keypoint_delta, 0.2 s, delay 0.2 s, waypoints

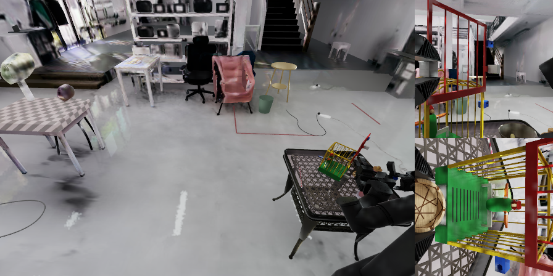R 1039 980 915, -59 44 68, 75 -1 66, 68. L 942 811 885, 33 0 94, 0 100 0, 22. Camera 1055, 0 59 81, 100 0 0

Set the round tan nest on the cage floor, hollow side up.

R481509519531499526469500472 L499499500501481500502524500
